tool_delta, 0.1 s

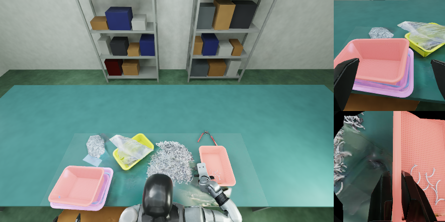R 237 980 329, 20 71 67, 96 -29 2, 9. L -420 763 66, -12 27 96, 99 6 10, 82. Camera 1082, 0 75 66, 100 0 0

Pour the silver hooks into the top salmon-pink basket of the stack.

R511506496498502500491 L500500500500500500500
